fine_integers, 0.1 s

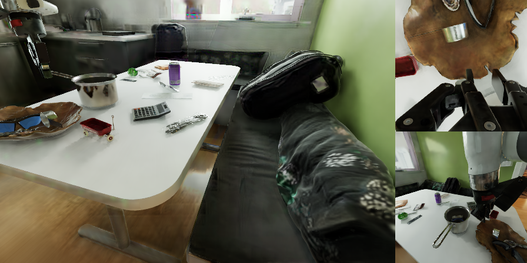R 426 276 161, -4 -23 -97, 5 97 -23, 29. Camera 266 -514 324, 66 56 -50, 65 -76 3
42641,27576,16063,-809,-30805,3657,2943

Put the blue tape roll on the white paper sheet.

46532,28702,15334,-820,-30205,3785,2909
